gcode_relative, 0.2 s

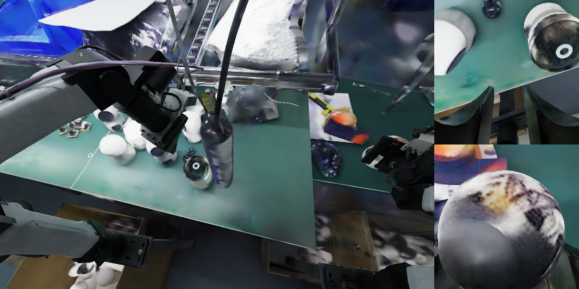R 370 -487 143, 84 -33 -42, -37 -93 -1, 79. L 270 184 308, 20 -12 -97, -50 -87 0, 33. Camera 60 -24 695, 49 16 -86, 13 -99 -11

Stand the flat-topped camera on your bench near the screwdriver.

T1 G91 G1 X-4.2 Y5.0 Z18.9 A0.0 B0.5 C0.3 S37.4
T2 G91 G1 X7.8 Y22.3 Z3.1 A-0.4 B-0.6 C4.5 S33.7
